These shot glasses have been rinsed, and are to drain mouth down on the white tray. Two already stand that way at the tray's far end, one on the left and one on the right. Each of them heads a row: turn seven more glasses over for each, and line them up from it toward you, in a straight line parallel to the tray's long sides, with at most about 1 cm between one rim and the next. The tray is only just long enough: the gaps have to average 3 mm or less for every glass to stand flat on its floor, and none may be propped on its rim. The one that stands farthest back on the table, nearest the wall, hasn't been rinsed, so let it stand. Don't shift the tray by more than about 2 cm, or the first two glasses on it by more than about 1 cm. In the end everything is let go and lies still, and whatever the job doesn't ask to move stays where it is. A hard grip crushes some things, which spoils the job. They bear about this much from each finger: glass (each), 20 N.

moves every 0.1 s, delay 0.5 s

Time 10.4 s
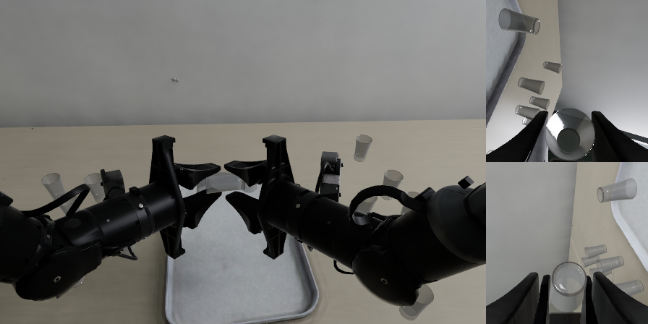C539 R493573337431522569501596471039 L491578335565523573503404528032

R502502500499501499494
R501501500499500499494
R501501500500500500495
hold
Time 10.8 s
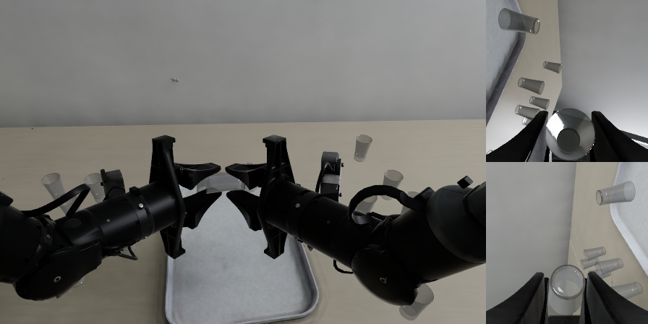C539 R493573338432522570501596470031 L491578335565523573503404528032

hold
R508498501502498496507 L491498499502502504514
R515497502504496492500 L482496499503504508514
R522495508506496487500 L471497498505505514507
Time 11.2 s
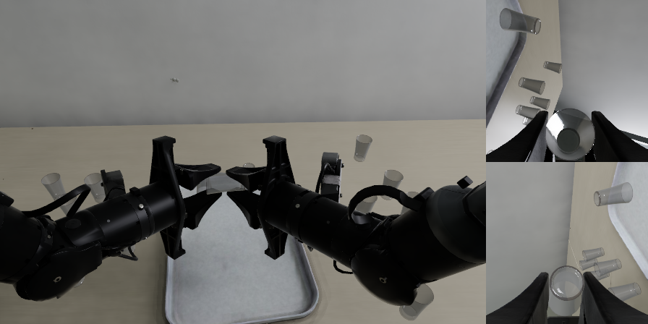C539 R493574338433523570502595470026 L491578335565523573503404528032

R524494512508496485500 L463501495505505518500
R520498518510495483500 L461506493505505521500
R515499523511494482500 L462508492505505523500
R507502524512492480500 L465510491506505524500
